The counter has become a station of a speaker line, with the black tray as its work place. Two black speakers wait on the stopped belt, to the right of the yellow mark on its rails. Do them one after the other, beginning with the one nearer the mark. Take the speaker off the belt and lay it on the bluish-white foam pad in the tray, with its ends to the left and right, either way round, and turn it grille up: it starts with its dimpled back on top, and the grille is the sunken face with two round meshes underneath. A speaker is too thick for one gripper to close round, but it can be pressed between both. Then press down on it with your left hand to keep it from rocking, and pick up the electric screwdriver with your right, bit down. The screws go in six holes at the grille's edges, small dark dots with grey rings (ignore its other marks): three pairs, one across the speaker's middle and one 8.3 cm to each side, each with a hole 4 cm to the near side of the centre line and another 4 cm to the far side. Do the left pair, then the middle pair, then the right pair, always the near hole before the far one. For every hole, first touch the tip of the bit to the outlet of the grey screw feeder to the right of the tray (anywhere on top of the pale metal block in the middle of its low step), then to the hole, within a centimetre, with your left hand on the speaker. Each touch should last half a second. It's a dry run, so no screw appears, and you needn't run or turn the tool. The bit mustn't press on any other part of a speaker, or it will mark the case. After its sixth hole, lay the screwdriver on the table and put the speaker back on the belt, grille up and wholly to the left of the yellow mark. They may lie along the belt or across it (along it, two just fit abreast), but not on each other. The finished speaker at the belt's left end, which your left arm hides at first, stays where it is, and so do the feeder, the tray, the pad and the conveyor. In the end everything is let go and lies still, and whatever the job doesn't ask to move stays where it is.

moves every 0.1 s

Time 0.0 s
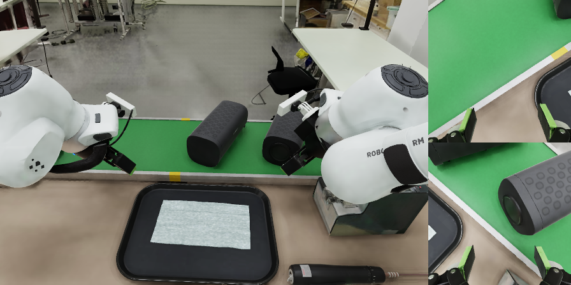C538 R551623387482586547576481563088e601510267 L440626387517588545586509450087e396511267

R495487504497498501460 L508482507496499497460
R491474508494496503460 L515463515491497495460
R487471512492494504460 L522461521487497493460
R487480512492494504460 L521475521487497493460
R487491512493495504460 L520490521490498494460
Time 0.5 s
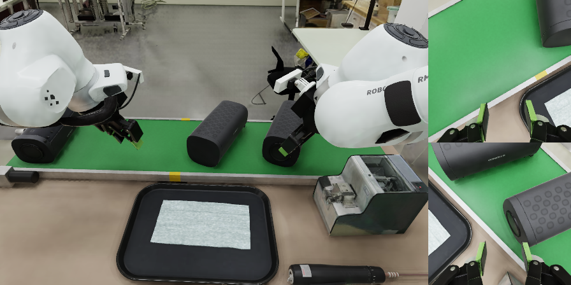C538 R546613391475590536571492570050e603510269 L448614395524592531589492454051e396511272

R485494515493495504460 L523494524490497494460
R484496516493494504460 L525496524489497493460
R483498516493494503465 L524501525489497494463
R483499517493495504475 L524502526489497494473
R483500517492495504485 L525499525489497493482
